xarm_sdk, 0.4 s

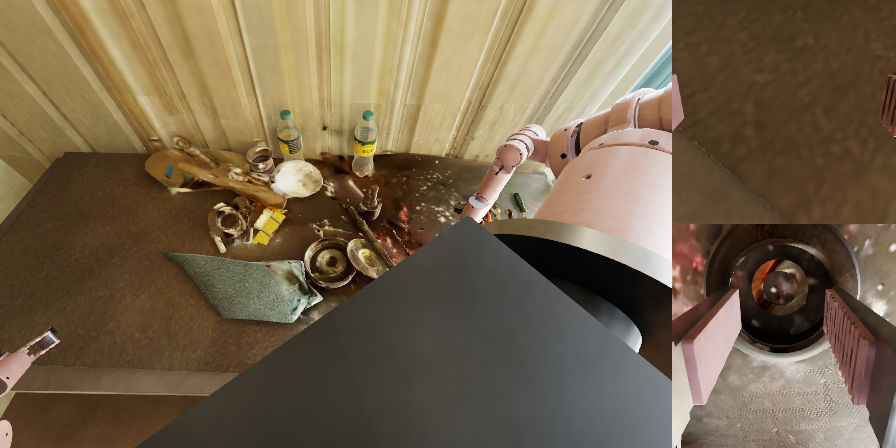R 225 -616 43, 0 0 -100, 5 -100 0, 40. L 585 435 97, 76 -1 -65, 2 -100 4, 81. Base. Head -35 54. Camera 52 -36 791, 47 -33 -82, -58 -81 0
right.set_servo_cartesian([224.9, -615.7, 43.0, 179.8, 0.1, 3.0])
right.set_gripper_position(415)
left.set_servo_cartesian([585.4, 435.4, 96.8, 176.6, -49.1, 3.6])
left.set_gripper_position(850)
base.move(0.0, 0.0, 0.0)
head.move(-35.5, 54.4)

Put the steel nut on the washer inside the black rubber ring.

right.set_servo_cartesian([235.3, -609.2, 84.1, 179.9, 0.7, 2.4])
right.set_gripper_position(407)
left.set_servo_cartesian([585.4, 435.4, 96.7, 176.6, -49.2, 3.6])
base.move(0.0, 0.0, -0.1)
head.move(-35.5, 54.3)
